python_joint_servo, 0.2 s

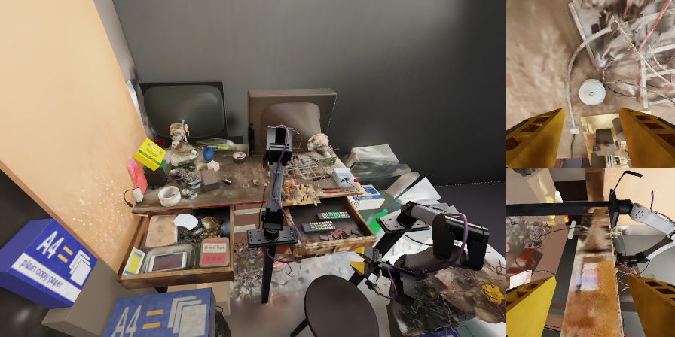R joints 146 145 40 15 85 0, -98 -47 -77, 55 83 -9, 5 8 100, 93. L joints -13 113 87 -55 -3 -6, 398 231 66, 16 2 -99, -11 -99 -4, 68. Camera -441 440 729, 78 -9 -62, -11 -99 0
right.servo_j([2.555, 2.527, 0.691, 0.255, 1.475, 0.005])
right.gripper.move(0.093)
left.servo_j([-0.221, 1.970, 1.516, -0.961, -0.053, -0.096])
left.gripper.move(0.068)

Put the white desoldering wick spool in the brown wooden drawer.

left.servo_j([-0.193, 1.973, 1.495, -0.911, 0.027, 0.184])
left.gripper.move(0.062)
